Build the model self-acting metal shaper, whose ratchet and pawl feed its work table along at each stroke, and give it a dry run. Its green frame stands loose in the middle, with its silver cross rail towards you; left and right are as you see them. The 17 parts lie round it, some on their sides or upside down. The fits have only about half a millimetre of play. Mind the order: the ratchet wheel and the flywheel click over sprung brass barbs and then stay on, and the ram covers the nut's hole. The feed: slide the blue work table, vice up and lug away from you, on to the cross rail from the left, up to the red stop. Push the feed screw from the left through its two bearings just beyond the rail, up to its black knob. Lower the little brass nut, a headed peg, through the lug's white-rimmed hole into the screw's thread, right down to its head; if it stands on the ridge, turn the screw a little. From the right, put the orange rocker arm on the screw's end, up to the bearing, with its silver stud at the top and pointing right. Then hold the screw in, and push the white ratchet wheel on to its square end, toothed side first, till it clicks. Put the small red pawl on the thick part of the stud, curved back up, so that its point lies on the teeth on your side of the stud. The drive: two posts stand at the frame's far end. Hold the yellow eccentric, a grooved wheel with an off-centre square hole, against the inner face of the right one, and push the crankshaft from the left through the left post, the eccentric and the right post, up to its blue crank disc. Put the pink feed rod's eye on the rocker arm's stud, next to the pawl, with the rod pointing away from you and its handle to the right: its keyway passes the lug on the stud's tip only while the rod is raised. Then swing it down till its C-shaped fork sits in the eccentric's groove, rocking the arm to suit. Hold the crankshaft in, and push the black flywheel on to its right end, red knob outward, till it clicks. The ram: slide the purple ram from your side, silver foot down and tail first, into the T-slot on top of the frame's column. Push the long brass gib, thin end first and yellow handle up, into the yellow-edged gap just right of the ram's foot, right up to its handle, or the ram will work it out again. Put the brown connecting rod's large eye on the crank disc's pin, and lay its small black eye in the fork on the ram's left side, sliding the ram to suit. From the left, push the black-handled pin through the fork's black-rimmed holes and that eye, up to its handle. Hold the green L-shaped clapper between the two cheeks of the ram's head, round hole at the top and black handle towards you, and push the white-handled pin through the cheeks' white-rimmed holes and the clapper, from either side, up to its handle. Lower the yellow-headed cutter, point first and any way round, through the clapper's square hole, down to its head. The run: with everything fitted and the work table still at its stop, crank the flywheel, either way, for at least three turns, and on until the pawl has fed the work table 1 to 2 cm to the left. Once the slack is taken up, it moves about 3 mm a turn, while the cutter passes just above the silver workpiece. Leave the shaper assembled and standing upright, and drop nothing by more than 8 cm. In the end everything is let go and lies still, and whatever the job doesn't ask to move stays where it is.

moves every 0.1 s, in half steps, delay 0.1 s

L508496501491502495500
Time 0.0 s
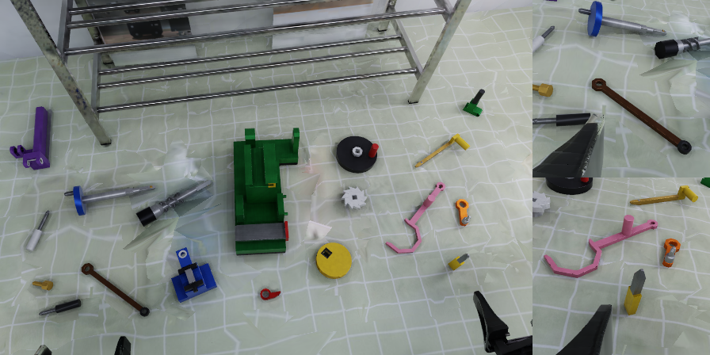C562 R589646279491544590597482518100 L442641259495538592598486511101

L516492502483504488500
L528482506468506480500
L537472513461508475500
L542470520453506474493
L545474526451504473493
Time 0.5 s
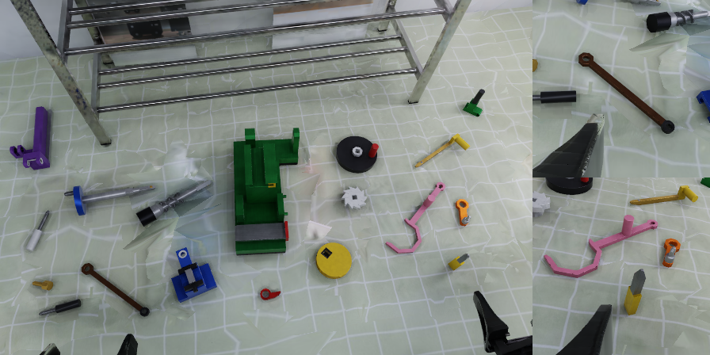C562 R589646279491544590597482518100 L446640260502556583597480511100

L546480532450498479484
L543486538451494488487
L540492546454488496480
L542496552457486502486
L550506553461484507478
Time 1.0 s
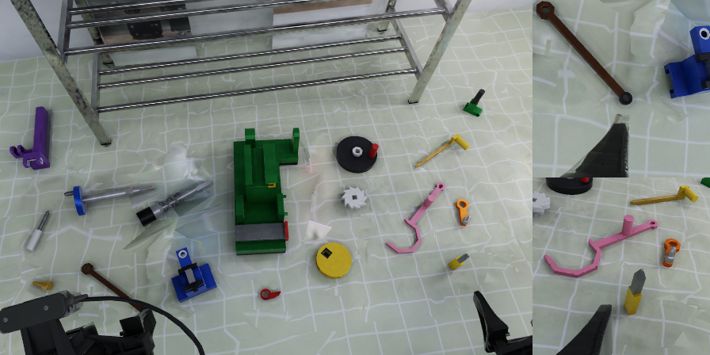C562 R589646279491544590597482518100 L455638267509581558594474522074

L553512555462482511484
L559522556468482516490
L565530557471482520500
L558550554481482520500
L548566549487484519500
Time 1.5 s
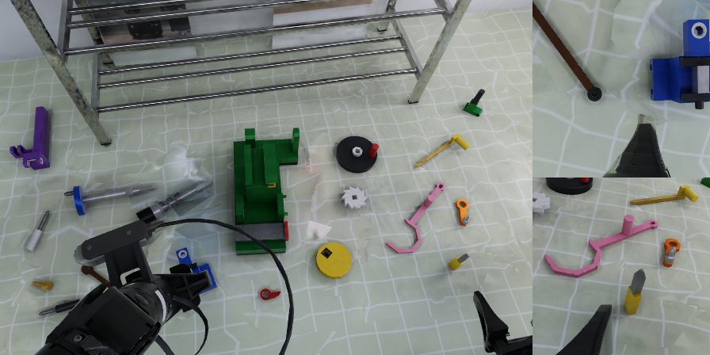C562 R589646279491544590597482518100 L467644278495594535593492537053

L526566536494490511500
L513558526499496506500
L508532519
L503514510
L499504504
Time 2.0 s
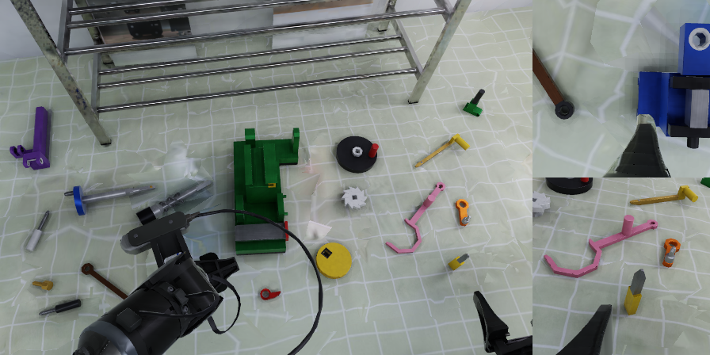C562 R589646279491544590597482518100 L471656283486595529591500542053

hold
hold
hold
hold
hold
hold
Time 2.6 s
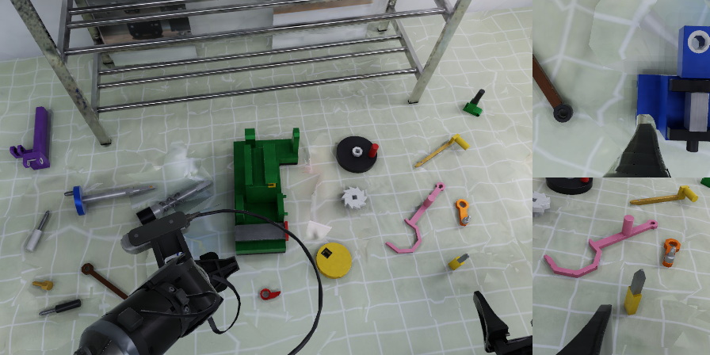C562 R589646279491544590597482518100 L471656283486594530591500542053

hold
L501516506500500498495
L503528510502500498495
L504534513
L502530512
L499524510
